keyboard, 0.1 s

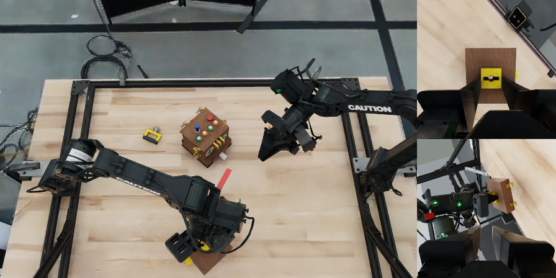R 132 826 333, -65 29 -70, 41 91 0, 14. L -22 916 134, 6 96 -29, -74 -15 -66, 36. Camera 1022, -1 91 42, 100 1 0

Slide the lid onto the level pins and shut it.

L> s1 x36
